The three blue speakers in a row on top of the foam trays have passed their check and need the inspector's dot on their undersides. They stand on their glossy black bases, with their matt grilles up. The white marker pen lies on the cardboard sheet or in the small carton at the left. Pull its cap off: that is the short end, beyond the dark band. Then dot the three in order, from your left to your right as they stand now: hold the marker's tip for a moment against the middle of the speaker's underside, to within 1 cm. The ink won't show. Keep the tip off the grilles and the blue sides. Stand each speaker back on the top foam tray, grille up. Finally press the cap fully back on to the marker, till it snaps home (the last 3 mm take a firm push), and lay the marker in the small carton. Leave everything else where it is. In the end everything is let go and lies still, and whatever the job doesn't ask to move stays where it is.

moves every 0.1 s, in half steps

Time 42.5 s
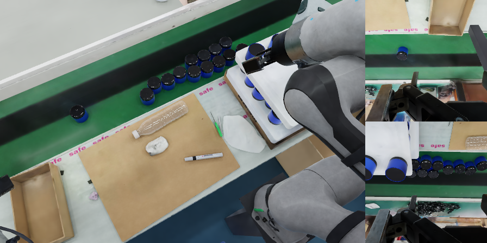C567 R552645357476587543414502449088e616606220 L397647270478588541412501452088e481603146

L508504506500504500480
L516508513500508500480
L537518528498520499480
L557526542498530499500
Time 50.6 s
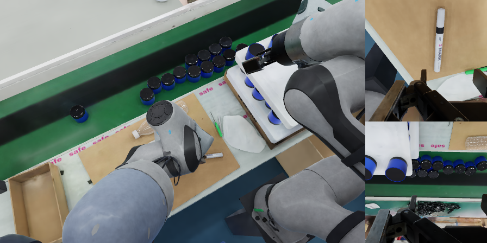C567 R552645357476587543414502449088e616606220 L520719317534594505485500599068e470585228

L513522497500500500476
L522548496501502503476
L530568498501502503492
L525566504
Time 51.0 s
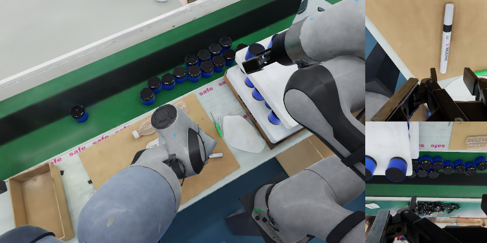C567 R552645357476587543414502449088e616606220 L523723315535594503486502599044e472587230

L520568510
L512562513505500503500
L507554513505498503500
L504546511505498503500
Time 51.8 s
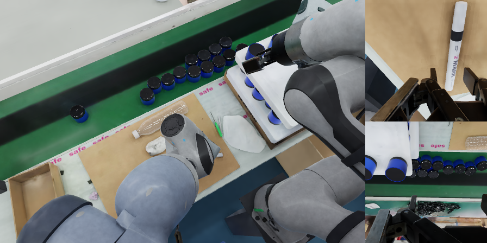C567 R552645357476587543414502449088e616606220 L528738314535594502487503599044e479594239

L495518509505498503500
L494520508505498503500
L494518508505498503484
L494516508505498503484
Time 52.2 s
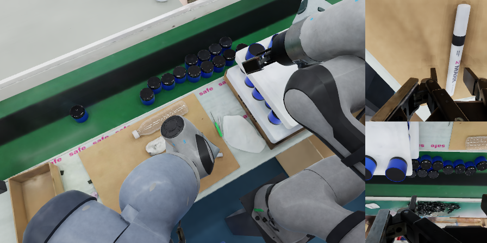C567 R552645357476587543414502449088e616606220 L528741314535594502487503599036e480595241

L494510508505498503485
L495504509505500503500
L494502508507500504500
L494500508507498504500
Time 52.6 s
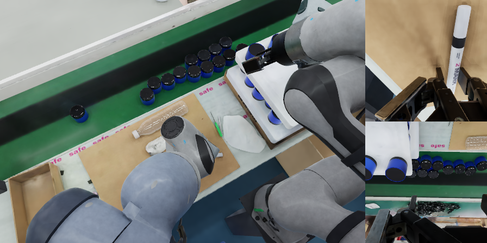C567 R552645357476587543414502449088e616606220 L528742315535594502487503599028e480596241

L494500508505498503500
L493500505504498505500
L493500505504498505500
L493500505504498505500
L493500505504498505500
L493500505504498505500
L493500505504498505500
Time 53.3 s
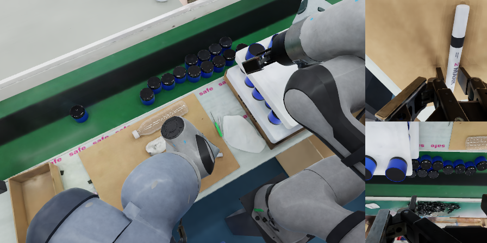C567 R552645357476587543414502449088e616606220 L528742315535594503486502599028e480596241

L494500504
L496500500
L496502498
L497502496
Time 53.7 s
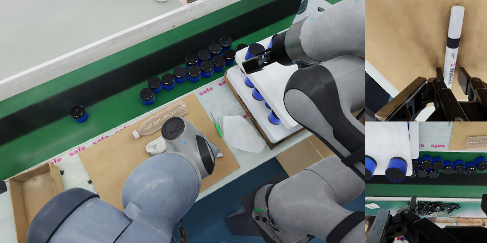C567 R552645357476587543414502449088e616606220 L527742316534594505486500599028e480596241

L498500495
L498500495
L498500495
L496500495
L496500495
L496500495
L496500495
L496500495
L497500496
L497498496
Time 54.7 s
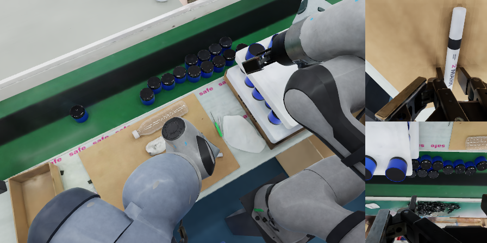C567 R552645357476587543414502449088e616606220 L527742316534594505486500599028e481596241

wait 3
L498500499
L498504499
L498506499
L500508500
L500508500500502500472
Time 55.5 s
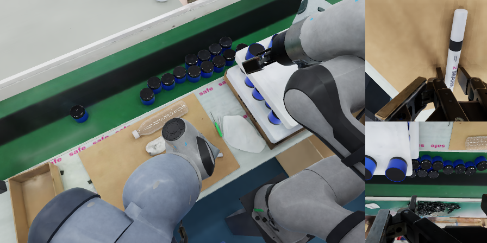C567 R552645357476587543414502449088e616606220 L527743315533594504486500599028e481596241

L502506501501502498472
L502506501501502498472
L502504501501502498486
L502504501501502498486
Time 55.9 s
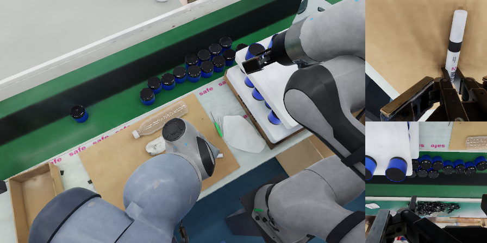C567 R552645357476587543414502449088e616606220 L527743315533594505486500599014e481596241

L502504501501502498486
L502504501
L502504501
L502504501
L502504501
L501492503
L501480503
L501454503500496500490
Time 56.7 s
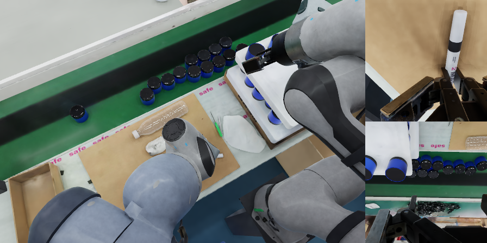C567 R552645357476587543414502449088e616606220 L527743315533594505486500599013e481596242

L501428503500492500490
L502410505498482499490
L501400503497472501490
L500416496495462502490
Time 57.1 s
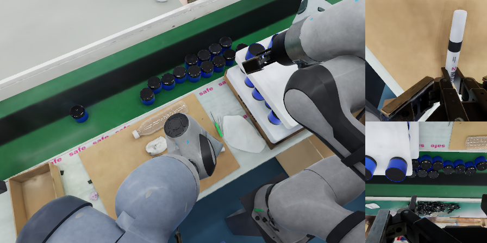C567 R552645357476587543414502449088e616606220 L528736318532594508480499598013e479594238

L500434491495454502490
L499452493495448502490
L498462499495446504490
L497464501497444505490
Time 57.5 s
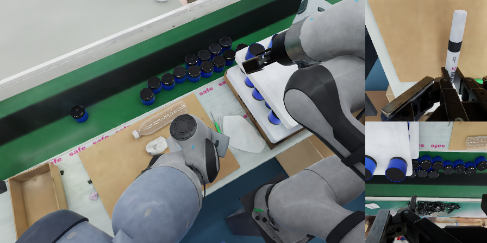C567 R552645357476587543414502449088e616606220 L529729319528595514454501589013e479591233

L497462505497444505490
L499460506495444504490
L499460506495444504490
L499460506494444504490
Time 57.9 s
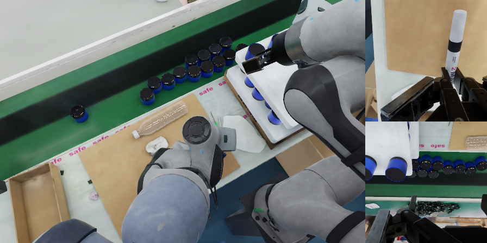C567 R552645357476587543414502449088e616606220 L530727321520596519431500572013e482590230

L501460507494444504490
L503460508491444504490
L504462509489444504490
L504462513487444504490
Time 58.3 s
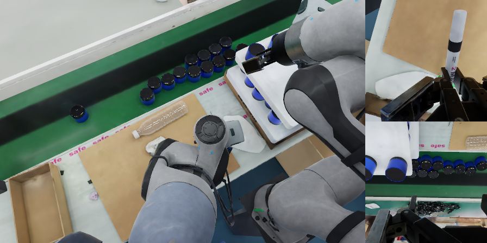C567 R552645357476587543414502449088e616606220 L531723322512597521414500550013e485590226

L503466517487444504490
L503470521486444506490
L502474523487444507490
L503476526485444508490
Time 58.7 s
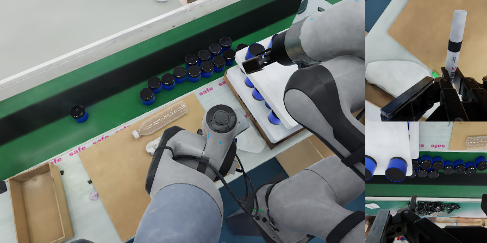C567 R552645357476587543414502449088e616606220 L532719323507598516403503525013e486590225

L504478527485444508490
L503476529485444508490
L502476530485444508490
L502476530484444505490
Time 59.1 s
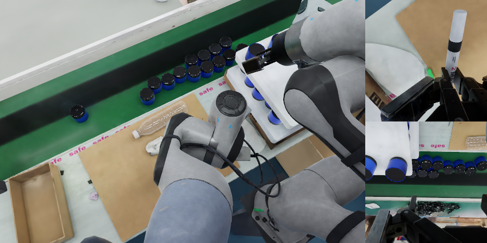C567 R552645357476587543414502449088e616606220 L533717325503600509400503498013e490593226

L503474529484444505490
L506474528481444502490
L509474527480444499490
L508474529479444496490
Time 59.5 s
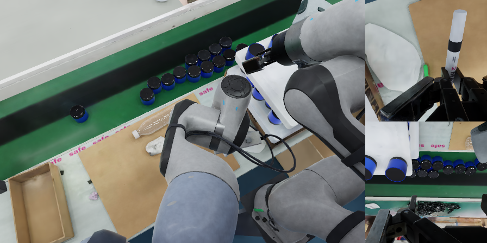C567 R552645357476587543414502449088e616606220 L534715327501600502403502475013e492595228

L505480525486458497490
L503484520489474499490
L504488511494486499490
L504488505496490500490
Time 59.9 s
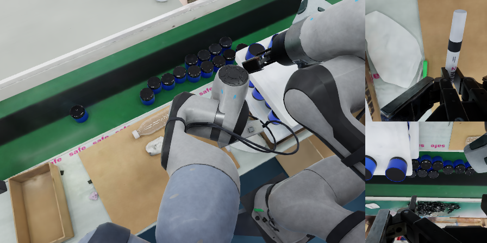C567 R552645357476587543414502449088e616606220 L534714329503600497408502461013e493597231

L504488505496492500490
L504488505496492500490
L504488505496492500490
L504488505497492501490
L504488505497492501490
L504486505497492501490
L504486505497494501490
L503486504497494501490
L503486504497494501490
L503488504497494501490
L503488504497494501490
L503488504497494501490
L503488504497494501490
L503488504497494501490
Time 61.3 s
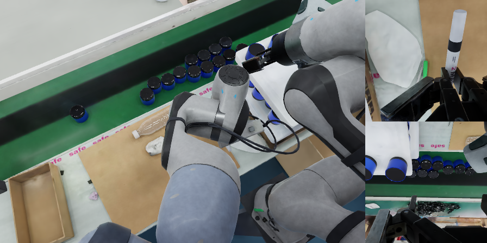C567 R552645357476587543414502449088e616606220 L535714329503600497408502460013e493597231

L503488504497494501490
L500490504
L498494504
hold
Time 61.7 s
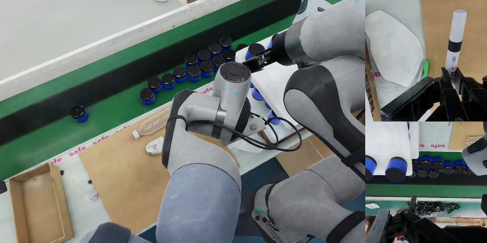C567 R552645357476587543414502449088e616606220 L535713329503600496409501458013e493597231

hold
hold
hold
hold
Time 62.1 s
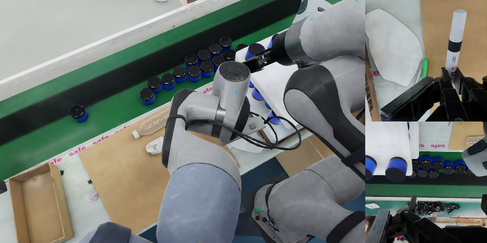C567 R552645357476587543414502449088e616606220 L534713330503600496409501458013e493597231

hold
hold
hold
hold
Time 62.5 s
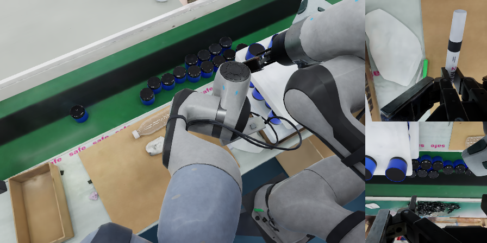C567 R552645357476587543414502449088e616606220 L535713330503600496409501458013e494597231

R500500500500500500460 L501500498496496498490
R500500500500500500460 L499500497495494497490
R500500500500500500460 L498496495489484495490
R500500500500500500470 L494494495487476491490
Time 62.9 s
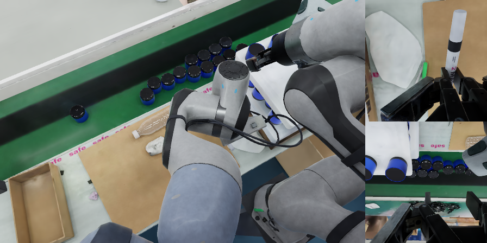C567 R552645357476587543414502449051e616606220 L535712328505600493412501453013e493597231

R500500500500500500486 L492492494480468487490
R500500500500500500493 L489492495477462484490
L490490497476458481490
L494490499476458481490
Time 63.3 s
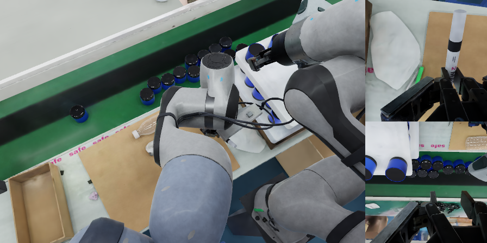C567 R552645357476587543414502449040e616606220 L534711327515597483423501437013e492597233

L498490499475458478490
L503490499476458477490
L505488503478456473490
L506488505479456471490
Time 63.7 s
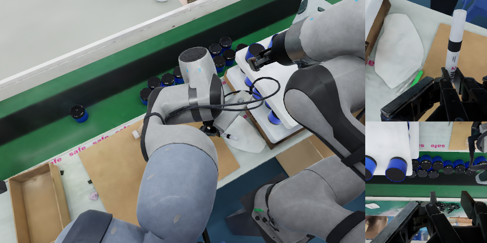C567 R552645357476587543414502449040e616606220 L535709327531592477439501421013e489598237

L506488505479458471490
L504488505480458469490
R498502499498502499500 L506488505482458469490
R499506497495504497500 L508488506483458467490
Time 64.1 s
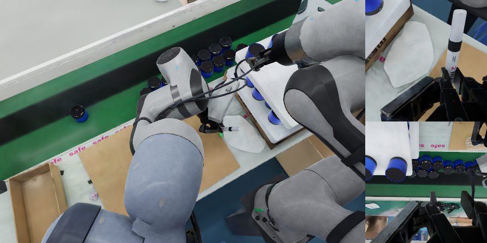C567 R552645357476587543414502449040e616606220 L536708330548585478456501410013e486598239

R496514494487510495500 L509486509484458465490
R494522490479516494500 L510484512487458464490
R488528487471522490500 L512482517487460464490
R486530488466528487500 L511482522490460463490
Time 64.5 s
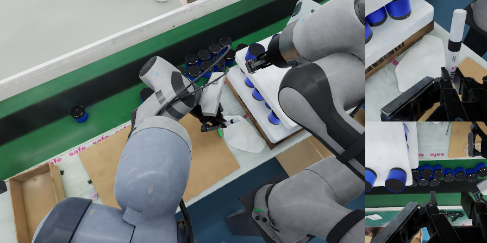C567 R552649354481591536411500454040e614602222 L540706335569571485478500402013e483598242

R483534489460530486500 L515480528493462461490
R484534492458532485500 L517484533496462460490
R486536493458532485500 L519486541500464460490
R486536493458534485500 L520490548502466461490
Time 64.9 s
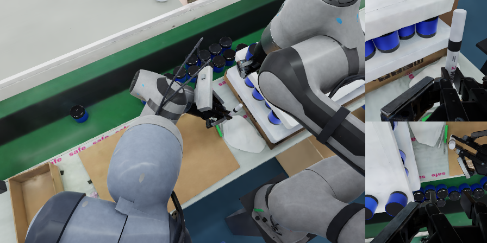C567 R550655352491597520405498467040e607594229 L544702342585553498499499400013e481599245

R488542494462530487500 L520496548503472463490
R488544494466526487500 L518500545502478470490
R491536495475520492500 L511502532503486477490
R493530496481516493500 L506500523504492484490
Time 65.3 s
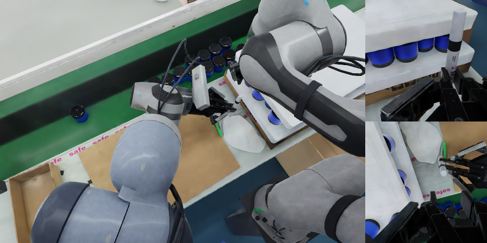C567 R548663351498600506402500478040e601587238 L548701348591540509510498401013e481602248

R496524495487512495500 L503498517504494488490
R498520495490510497500 L501498512504496493490
R498516495492510498500 L501498507504496493490
R498514495494508499500 L500500504503498495490
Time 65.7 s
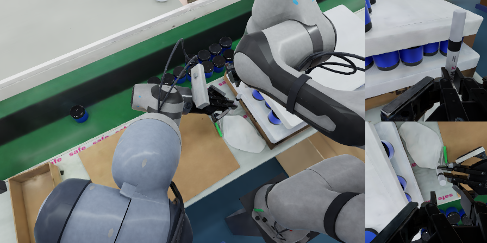C567 R548666351500600502402500481040e599585241 L549701350593536511513498401013e481603249

R498516495496506500500
R498518495496506500500 L496504503
R497520496498506499500 L495504502
R497520496 L496504500
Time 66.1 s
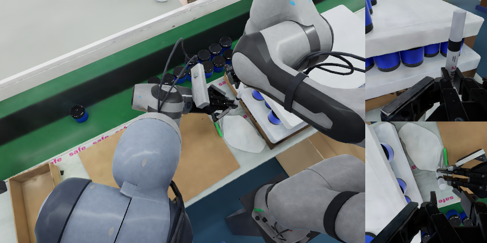C567 R548668350500600500402500481040e599585242 L549701351593536511513498401013e481603250

R498516499 L496504500
R498510499 L496504498
R499508502 L496504498
R499506502 L495504497
R497506501 L494504499
R497506501 L494504499
R497506501 L494504499
R497506501 L495504497
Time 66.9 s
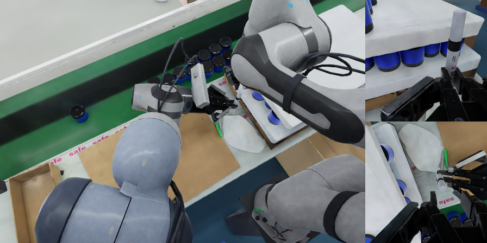C567 R548669350501600500402501482040e598584242 L549701351593535511513498401013e481603250

R497506501 L496504498
R499506502 L496504498
R500504500 L496502498
L496502498
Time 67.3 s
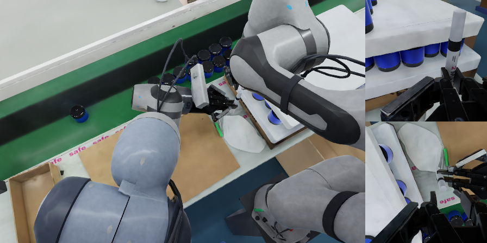C567 R548670350501600500401501484040e597584242 L549701351593535511513498401013e480603250

L496502498
L496502498
L496502498
L496502498
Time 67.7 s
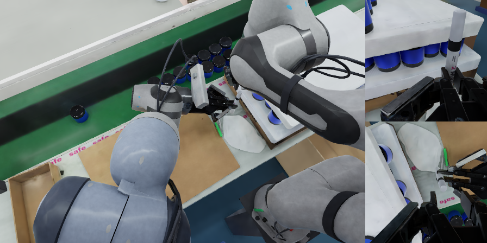C567 R548670350501600500401501484040e597584242 L549701351593535511513499401013e480603250

L496502498
L497502496
hold
L499502497
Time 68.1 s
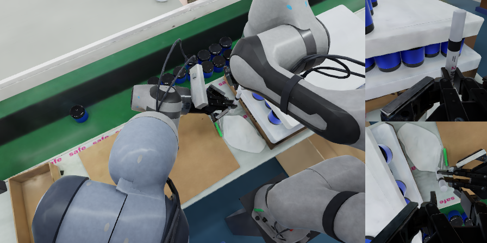C567 R548670350500600500401500484040e597584242 L548701351593534512513499401013e479603251

hold
R500512500
R501526503
R501542503
R501548503
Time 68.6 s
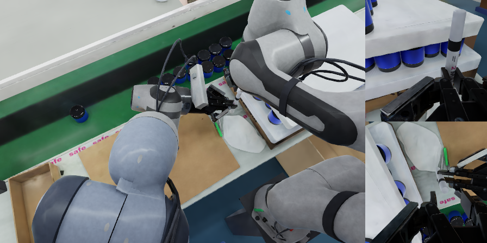C567 R548673350500600501401500484040e597584242 L549701351593534512513499401013e479603251

R501548503
R501536503
R498530504
R498524504
